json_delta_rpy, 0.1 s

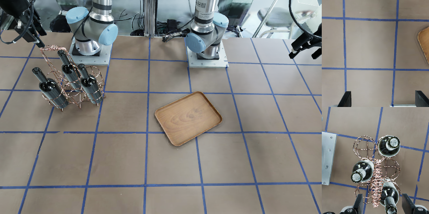R 342 -377 371, -2 9 -100, 98 19 0, 59. L 394 574 366, -3 -2 -100, 3 -100 2, 88. Camera 871 13 820, -49 6 -87, 2 100 5

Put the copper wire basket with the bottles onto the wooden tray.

{"right": {"grip": 0.66}}
